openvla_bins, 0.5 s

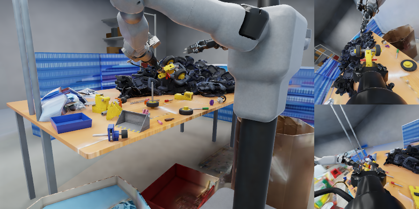R 165 -309 1164, -95 29 -10, -6 16 99, 45. L 33 -190 1130, 44 23 87, 49 75 -45, 28. Camera 295, 0 -97 -23

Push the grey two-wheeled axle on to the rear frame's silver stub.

128 128 128 128 127 128 135 161 161 159 58 144 145 1
